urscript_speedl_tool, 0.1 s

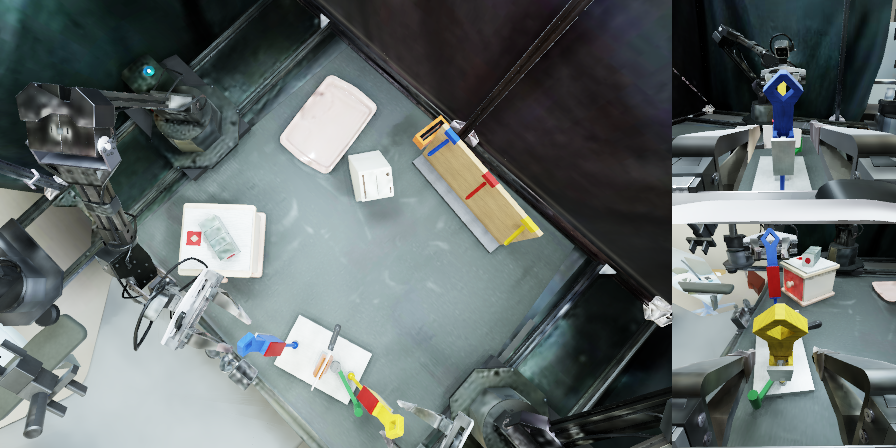R 105 696 -243, -80 34 50, 54 4 84, 49. L -174 700 -98, 87 -13 -48, -48 -1 -88, 45. Camera 885, 0 99 14, 100 0 0

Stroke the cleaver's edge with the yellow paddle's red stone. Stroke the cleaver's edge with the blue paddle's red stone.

speedl(in_tool([-0.004, 0.000, 0.037, 0.00, 0.00, 0.00]), a=5) # right
rq_move(45) # right
speedl(in_tool([0.003, 0.005, 0.044, -0.01, 0.00, -0.02]), a=5) # left
rq_move(63) # left
